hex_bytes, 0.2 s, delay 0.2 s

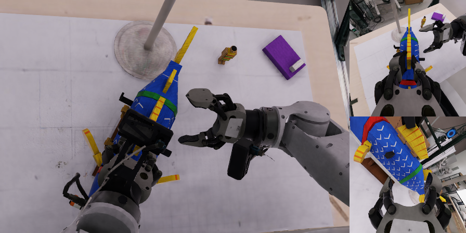R 219 720 215, -99 11 4, -5 -71 70, 90. L 127 649 152, 34 52 78, 92 0 -40, 10. Camera 852, 26 92 28, 96 -27 0

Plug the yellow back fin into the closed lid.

8008008008008008004047D3801815800800800FFF
